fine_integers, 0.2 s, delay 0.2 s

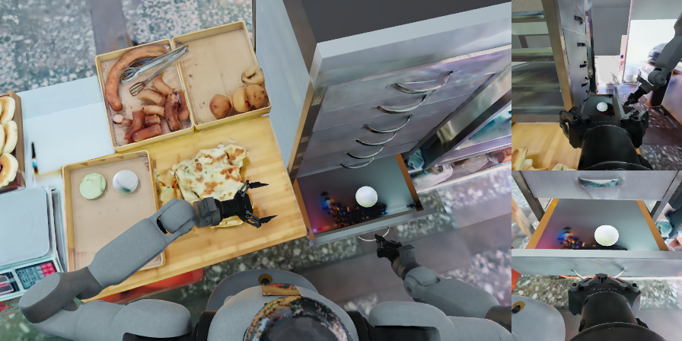R 279 -410 -138, 61 15 -78, 24 -97 0, 0. L 349 -8 162, 26 -90 -34, -96 -27 -1, 99. Camera 91 46 1241, 31 0 -95, -1 -100 0
27907,-41037,-13808,-28690,-3521,-10079,0,34929,-806,16233,16911,-12865,11925,9903

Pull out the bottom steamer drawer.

23311,-42144,-14849,-28958,-3521,-9446,0,34916,-811,16243,16906,-12865,11923,9990
